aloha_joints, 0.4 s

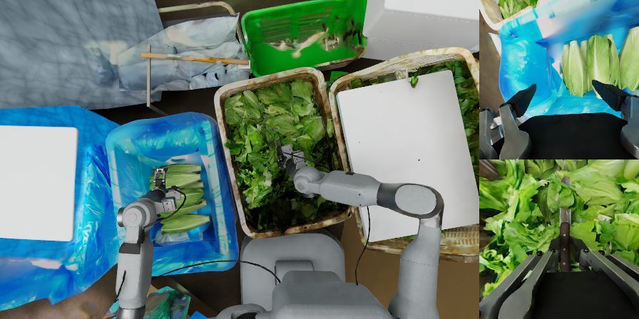R joints -158 -80 84 84 141 -3 37, 502 91 327, 34 23 -91, 30 -95 -12, 21. L joints 131 -10 -94 -102 2 5 66, 388 538 521, 32 2 -95, -95 -5 -32, 99. Camera 440 194 1684, 2 6 -100, 0 -100 -6
[2.286, -0.181, -1.638, -1.784, 0.043, 0.083, 1.150, 0.99, -2.763, -1.403, 1.462, 1.474, 2.461, -0.046, 0.651, 0.21]

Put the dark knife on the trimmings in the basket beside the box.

[2.284, -0.225, -1.639, -1.866, 0.043, 0.079, 1.115, 0.93, -2.762, -1.398, 1.464, 1.481, 2.459, -0.042, 0.647, 0.58]
